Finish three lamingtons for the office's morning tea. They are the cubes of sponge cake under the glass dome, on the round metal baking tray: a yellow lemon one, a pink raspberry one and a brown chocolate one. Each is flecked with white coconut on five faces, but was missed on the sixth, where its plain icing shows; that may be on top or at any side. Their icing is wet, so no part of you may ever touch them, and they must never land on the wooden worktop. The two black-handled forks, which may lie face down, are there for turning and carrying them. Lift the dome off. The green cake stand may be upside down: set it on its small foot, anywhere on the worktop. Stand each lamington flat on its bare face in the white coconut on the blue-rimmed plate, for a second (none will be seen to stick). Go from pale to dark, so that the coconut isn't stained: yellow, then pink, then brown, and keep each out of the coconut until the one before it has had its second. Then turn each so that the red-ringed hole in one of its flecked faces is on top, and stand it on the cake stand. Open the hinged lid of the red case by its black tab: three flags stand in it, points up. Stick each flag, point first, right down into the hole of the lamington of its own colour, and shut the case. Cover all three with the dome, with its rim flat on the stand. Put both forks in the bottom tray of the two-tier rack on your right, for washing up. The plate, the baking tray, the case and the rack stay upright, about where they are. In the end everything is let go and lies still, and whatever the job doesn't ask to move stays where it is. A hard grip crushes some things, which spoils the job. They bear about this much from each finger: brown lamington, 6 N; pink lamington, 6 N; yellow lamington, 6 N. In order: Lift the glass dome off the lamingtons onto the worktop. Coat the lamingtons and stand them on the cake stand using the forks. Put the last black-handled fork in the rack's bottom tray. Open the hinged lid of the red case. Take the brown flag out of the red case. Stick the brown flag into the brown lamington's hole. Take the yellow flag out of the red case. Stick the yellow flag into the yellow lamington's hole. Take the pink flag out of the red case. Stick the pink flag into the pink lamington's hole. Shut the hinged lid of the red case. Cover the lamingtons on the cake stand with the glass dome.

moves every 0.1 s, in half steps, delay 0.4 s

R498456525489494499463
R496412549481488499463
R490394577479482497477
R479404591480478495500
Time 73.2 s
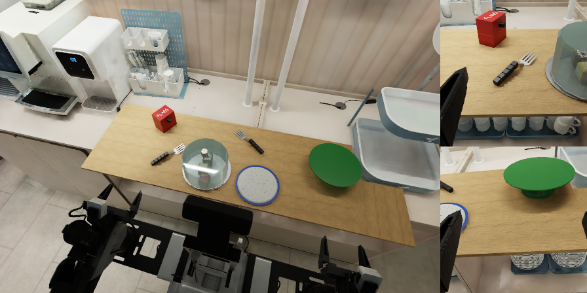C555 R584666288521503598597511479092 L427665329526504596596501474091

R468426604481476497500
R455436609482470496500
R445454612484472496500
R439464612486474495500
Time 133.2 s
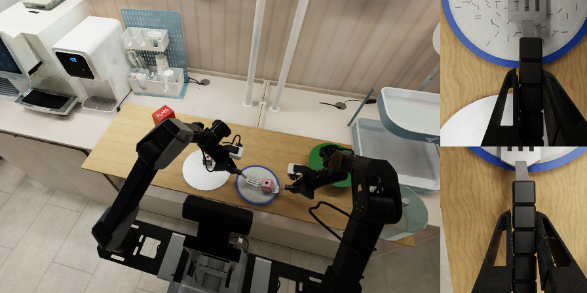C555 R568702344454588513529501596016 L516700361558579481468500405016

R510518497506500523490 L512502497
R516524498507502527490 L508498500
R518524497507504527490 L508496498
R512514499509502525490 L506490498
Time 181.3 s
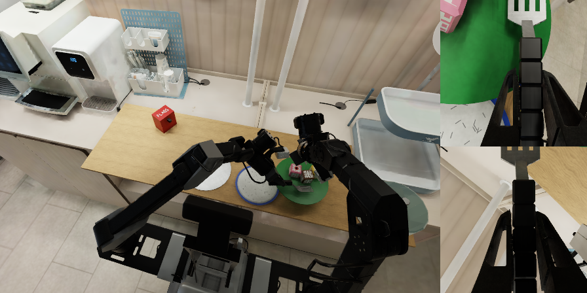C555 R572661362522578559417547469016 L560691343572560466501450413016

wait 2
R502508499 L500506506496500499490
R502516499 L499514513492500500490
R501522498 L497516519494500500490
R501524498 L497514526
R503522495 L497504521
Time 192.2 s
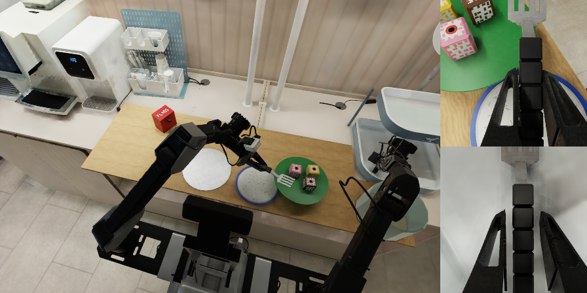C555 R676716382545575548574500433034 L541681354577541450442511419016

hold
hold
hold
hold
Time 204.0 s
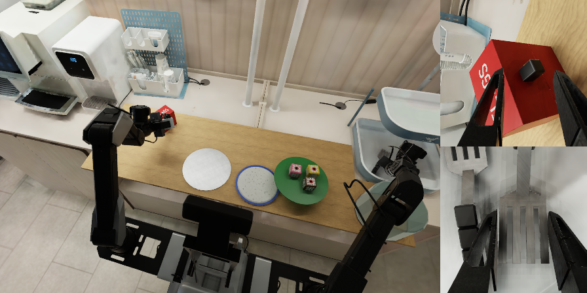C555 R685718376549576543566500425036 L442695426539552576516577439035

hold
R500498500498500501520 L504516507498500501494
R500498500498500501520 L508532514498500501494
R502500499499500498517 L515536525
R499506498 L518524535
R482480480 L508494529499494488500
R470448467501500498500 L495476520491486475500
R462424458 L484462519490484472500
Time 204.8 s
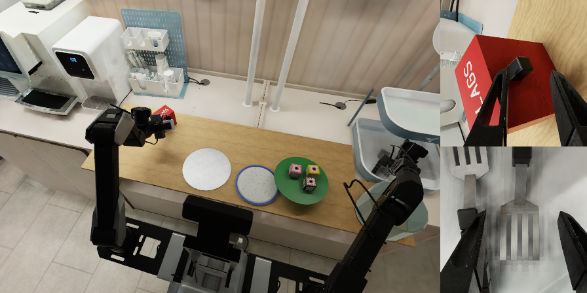C555 R686716376550575544566500425054 L442700427538554575517576437030

R463418456505500495500 L474450526493482473500
R436422501517500518500 L469452531495480472500
R410426543529500540500 L467458532492480471500
R400422566533498547500 L470468529492484471500
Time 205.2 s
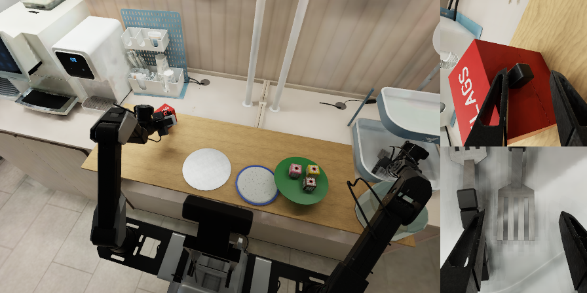C555 R682712372550575544566500425055 L443699431540552575529571435029

R398424560532498549500 L472474528492484471500
R401424549528500550500 L476480525490484472500
R401428541523500554500 L478486525490484472500
R397432534517498556500 L478486525490484472500
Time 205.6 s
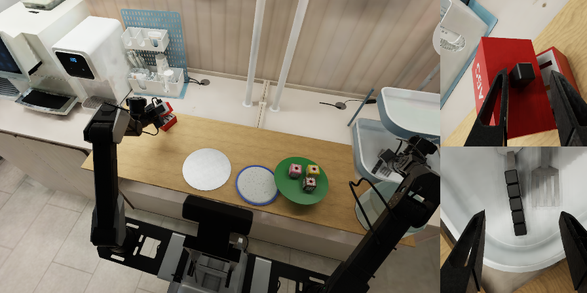C555 R669697374537575554562523425055 L438692436539550577552558437029

R398436527515498556500 L478490525490484472500
R396438520511498557500 L478492525490486470500
R393440512507498558500 L480494524492486469500
R393440504501496558500 L478498525490484472500
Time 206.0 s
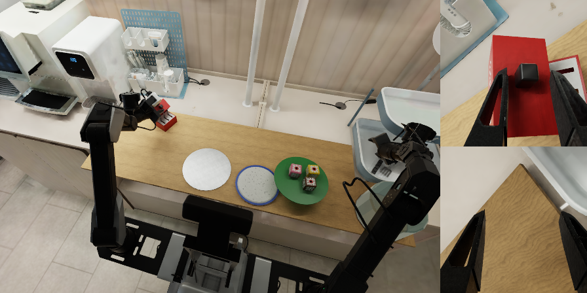C555 R649684383508573568544558432055 L433689441539548579570539441029

R390442498497494557500 L479500522490486472500
R388440493493494558500 L480500524490486472500
R387440489491492558500 L477504523490486472500
R386438483488492555500 L478508525492488471500
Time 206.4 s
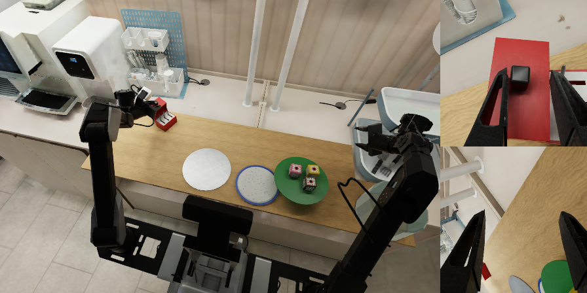C555 R628672386478565572514576436055 L428688445540546580584517448029

R385436479483490554500 L476514525490488472500
R381434474479486553500 L486508516495492483500
R381434474477486554500 L496500507
R401442479480488543500 L502480506
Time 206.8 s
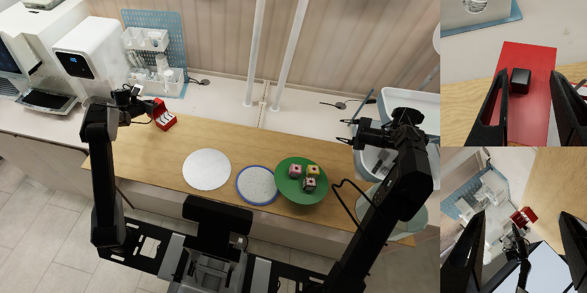C555 R609662385453555569486572432055 L424689449540544580590498457029

R418450481485488529500 L500462506
R442466484487492522500 L500454506
R456472489492492517500 L500448506
R471480491496494509500 L499462504
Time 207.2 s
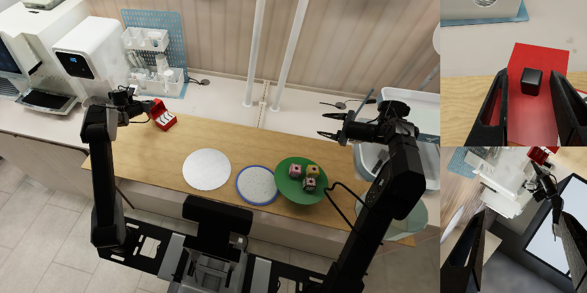C555 R583648380427539556464548420055 L420691451540543581592484463029

R478488496496496507500 L501472504
R487494497 L502482501
R494496500 L502486501
L502488501
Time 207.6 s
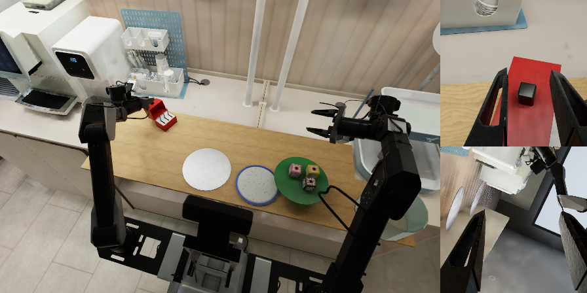C555 R573641378419531549462536415055 L420685452540543581592483463029

L502490501
L502490501
L502490501
L502492501
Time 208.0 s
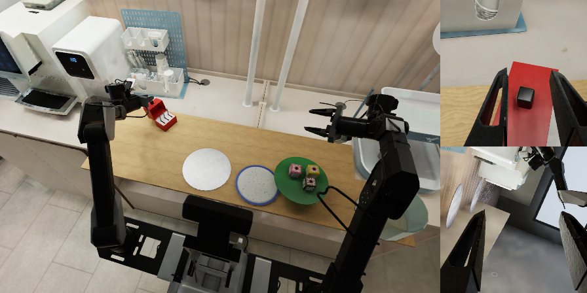C555 R571640377418530548462534414055 L420684452540543581592483463029

L501494502
hold
hold
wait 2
L503468458496504507492
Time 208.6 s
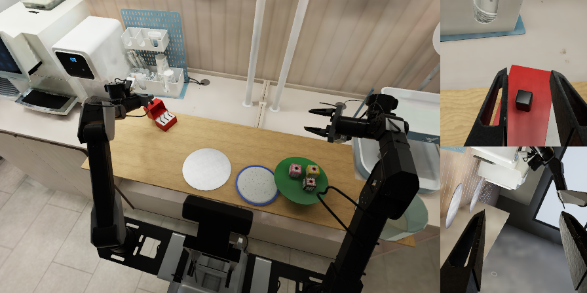C555 R571640377417530548462534414055 L420683453541542581591484463029

L507434417493508512492
L513424387490512517500
L516448376487516520500
L522536403479520522500
L527598439476524525500
L524616487476520519500
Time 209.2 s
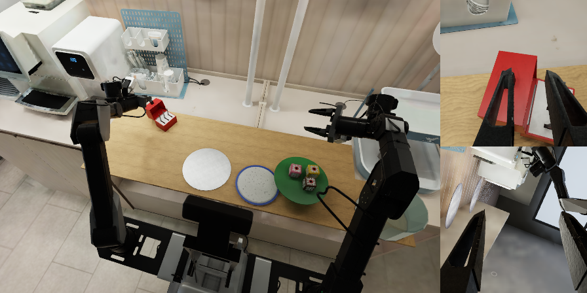C555 R571640377417530548462534414055 L421675443541547578590489459022

L524596519481516513500
L513560534490510511500
L510538530494508508500
L508526521497506505500
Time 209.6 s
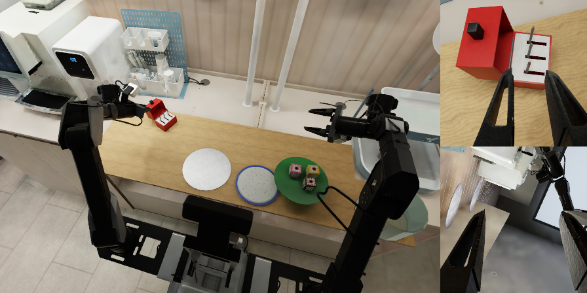C555 R571640377417530548462534414055 L424681427543562566585498447022

L506520515499504504500
L503514505
L503506503
hold
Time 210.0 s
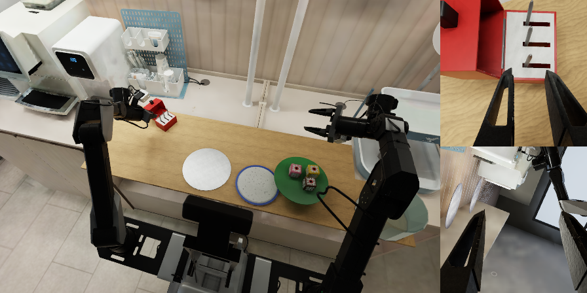C555 R571640377417530548462534414055 L427692431543569558581499441022

L502504499
L502506499
L502504499
L502504499
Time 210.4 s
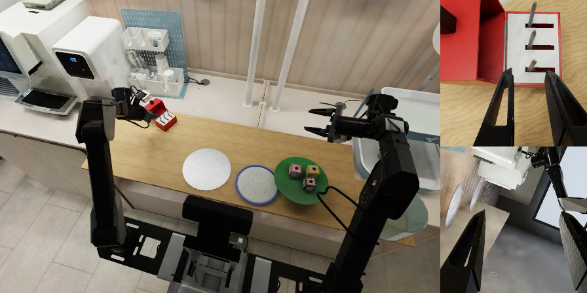C555 R571640377417530548462534414055 L427694433543570557580499440022

hold
hold
hold
hold
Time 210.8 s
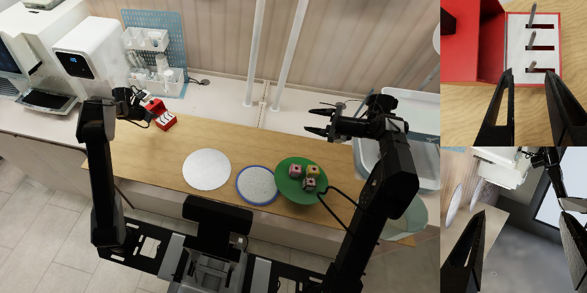C555 R571640377417530548462534414055 L427694433543570557580500440022

L508512506
L514526513
L518532514
L516526512
L509514512
L506508509
L502502506
L501498504
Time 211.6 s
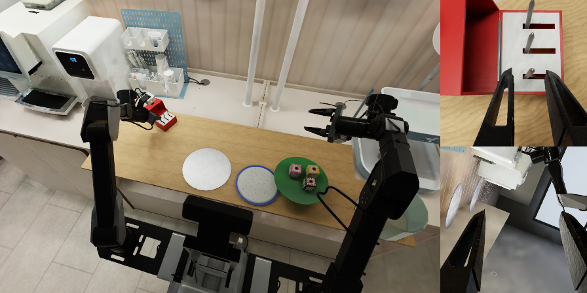C555 R571640377417530548462534414055 L430699434543571556580500439022

L501496504
hold
L501498502502500499478
L501498502502500499478
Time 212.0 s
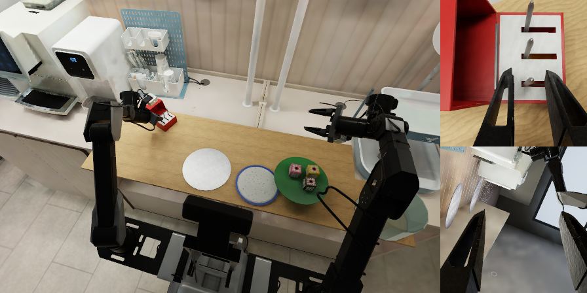C555 R571640377417530548462534414055 L431701435543571556579500439022

L498500501502500499491
hold
hold
hold
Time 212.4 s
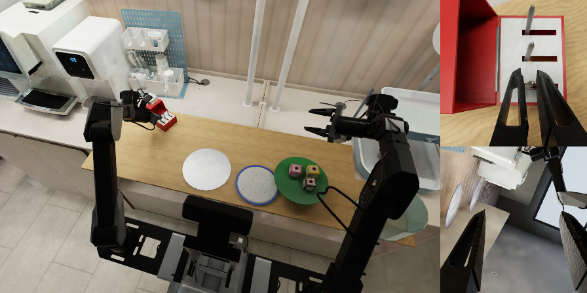C555 R571640377417530548462534414055 L431701436543570557579500439006

hold
hold
hold
hold
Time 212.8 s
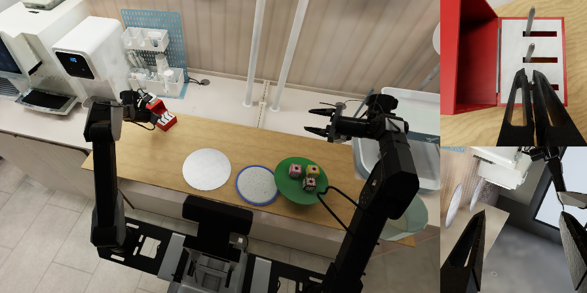C555 R571640377417530548462534414055 L431701436543570557579501439003

R500500500500500500471 L502486501
R500500500500500500471 L502474501
R500500500500500500483 L502458499
L501442502
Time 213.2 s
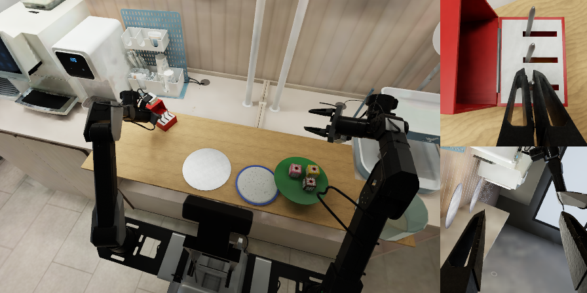C555 R571640377417530548462534414055 L431701436543570557579501439003

L498432501505498495497
L495430497510498491497
L493428489519500485497
L487430483524500481497
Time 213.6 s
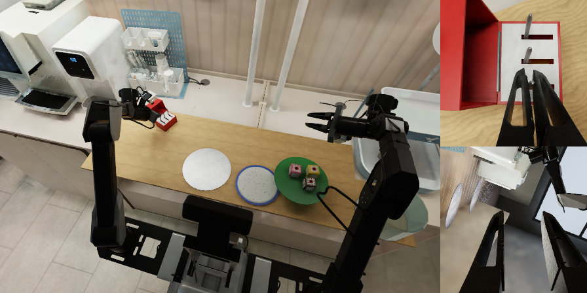C555 R571640377417530548462534414026 L431696436543570557579501439003

L538450465506500476497
L595464452487504468497
L636466445482510465497
L638466444482510465497
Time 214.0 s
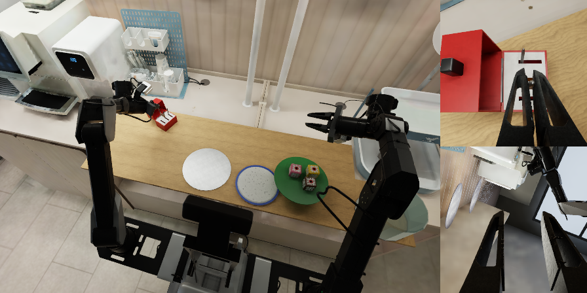C555 R571640377417530548462534414026 L432682436548560564579501439003

L632464444485510467497
L630464444485510467497
L632466444485510467497
L632468444485510467497
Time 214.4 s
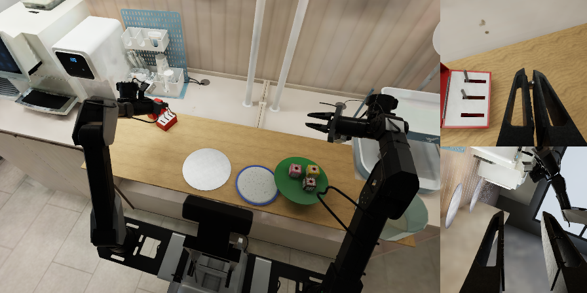C555 R571640377417530548462534414026 L448673428561551561577479440003

L632468444483510467497
L630468444483510467497
L630466444485508467497
L628470445485508467497
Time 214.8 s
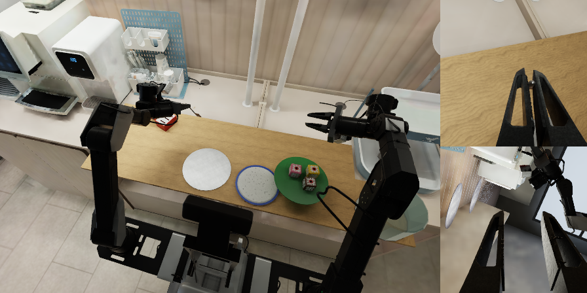C555 R571640377417530548462534414026 L473666419575539553566454440003

L630474444485508467497
L631476446483508467497
L633474446483510467497
L631470448485508467497
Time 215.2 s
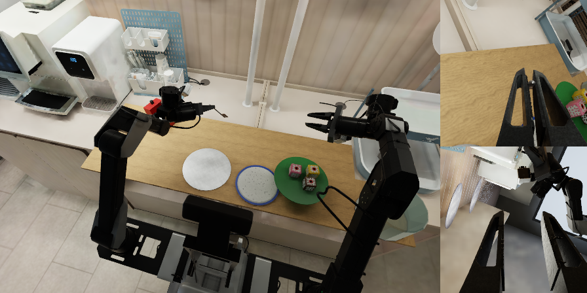C555 R571640377417530548462534414026 L499657409586524545548433444003

L631466448487508466497
L633466446487508466497
L612474453488508472497
L591480461492506477497
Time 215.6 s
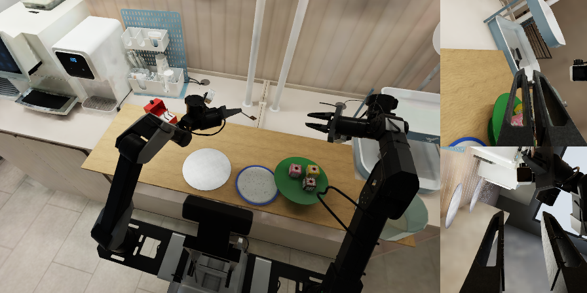C555 R571640377417530548462534414026 L523651399591507540527416453003

L564484475493504483497
L547488483495502489497
L530492490496502493497
L523496494497502495497
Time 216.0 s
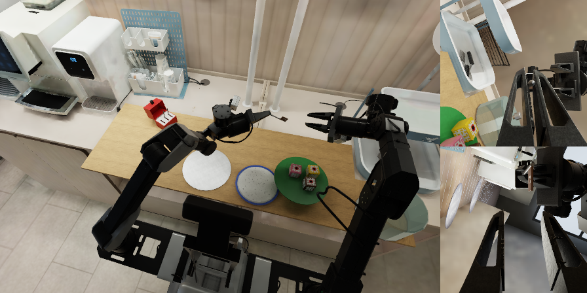C555 R571640377417530548462534414026 L546645389593490536506409460003

L514502496
L506504498
hold
hold
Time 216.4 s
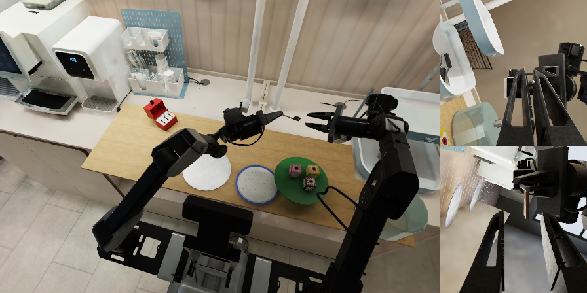C555 R571640377417530548462534414026 L554642387592483535497407462003

L502504501
L502504501
hold
hold
hold
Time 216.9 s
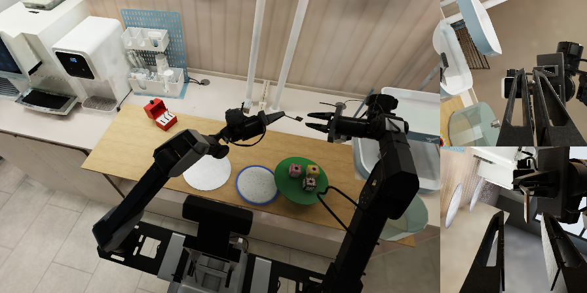C555 R571640377417530548462534414026 L555642386592483534497407463003

R486504504
R472508510
R465510507
R471508506
